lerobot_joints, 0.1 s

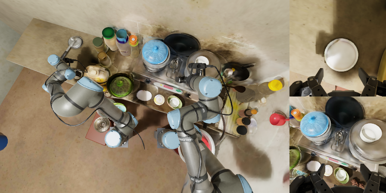R joints -72 -54 -111 -79 84 16, 370 -255 416, 47 2 -88, 0 -100 -2, 87. L joints -39 -122 -93 -55 91 49, 513 615 30, 1 0 -100, 1 -100 0, 88. Camera 73 -14 1192, 23 0 -97, 2 -100 0
{"right_j1.pos": -71.9, "right_j2.pos": -53.9, "right_j3.pos": -110.8, "right_j4.pos": -79.2, "right_j5.pos": 83.8, "right_j6.pos": 16.1, "right_grip.pos": 100, "left_j1.pos": -39.4, "left_j2.pos": -122.3, "left_j3.pos": -93.1, "left_j4.pos": -54.6, "left_j5.pos": 91.5, "left_j6.pos": 49.2, "left_grip.pos": 100}

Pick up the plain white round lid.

{"right_j1.pos": -71.9, "right_j2.pos": -53.9, "right_j3.pos": -110.8, "right_j4.pos": -79.2, "right_j5.pos": 83.8, "right_j6.pos": 16.1, "right_grip.pos": 100, "left_j1.pos": -39.5, "left_j2.pos": -122.8, "left_j3.pos": -93.1, "left_j4.pos": -54.4, "left_j5.pos": 91.5, "left_j6.pos": 49.1, "left_grip.pos": 100}
